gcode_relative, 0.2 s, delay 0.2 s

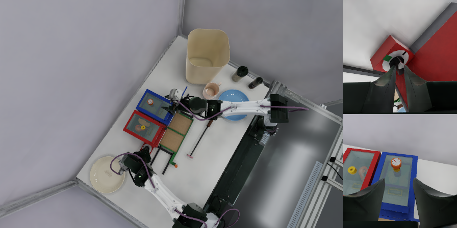R 545 -58 210, 95 24 -20, 25 -97 0, 51. L 510 208 53, 40 -18 -90, 72 -54 44, 15. Camera 405 95 986, 10 -15 -98, -84 -54 0

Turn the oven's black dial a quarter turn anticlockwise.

T1 G91 G1 X0.0 Y0.0 Z0.6 A0.0 B0.0 C0.0 S52.2
T2 G91 G1 X-1.3 Y0.0 Z-0.6 A-2.7 B1.8 C6.8 S0.0
